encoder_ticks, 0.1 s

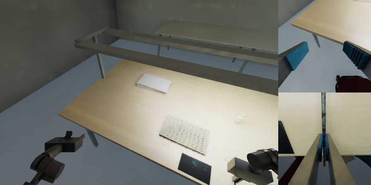R joints 111 -63 61 67 34 -77 -141, 273 -505 43, -1 0 -100, -44 -90 0, 5. L joints -78 -88 105 -101 18 44 -23, 465 384 143, 74 2 -68, 1 -100 -1, 74. Torso joints 305. Base. Camera 58 1 864, 74 1 -67, 1 -100 -1
3314,1330,2744,2807,2434,1167,441,5,1159,1050,3243,900,2257,2549,1785,74,305,0,0,2048

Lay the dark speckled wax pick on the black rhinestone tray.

3326,1293,2745,2822,2401,1134,554,0,1159,1050,3243,900,2257,2549,1785,74,305,0,0,2048
